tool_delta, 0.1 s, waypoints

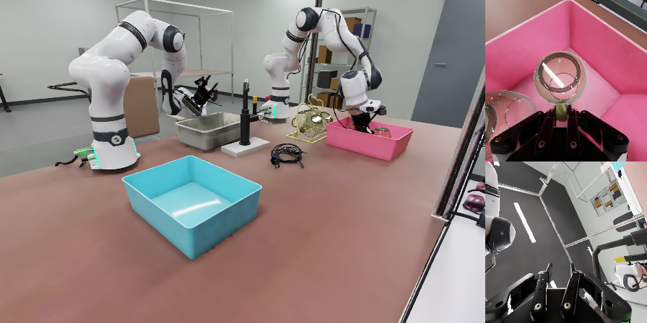R -144 131 1243, 49 -61 -62, 71 70 -13, 44. L 601 402 1125, 41 91 1, 6 -1 -100, 18. Camera 429, 0 40 91, 100 -1 0

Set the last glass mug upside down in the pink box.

R501502496499500499501 L504509509500503500482
